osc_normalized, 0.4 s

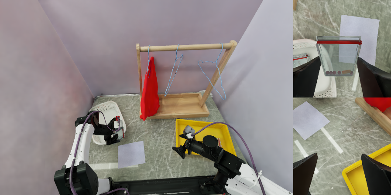R 198 -93 206, 59 73 -35, 78 -62 2, 85. L 266 255 190, 16 -71 -69, -98 -20 -2, 66. Camera -53 73 893, 66 -1 -75, -5 -100 -3

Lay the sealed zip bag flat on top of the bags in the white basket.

[-0.005, 0.000, 0.005, 0.006, 0.001, -0.007, -0.98, 0.259, 0.155, -0.116, 0.267, 0.076, 0.083, -0.25]
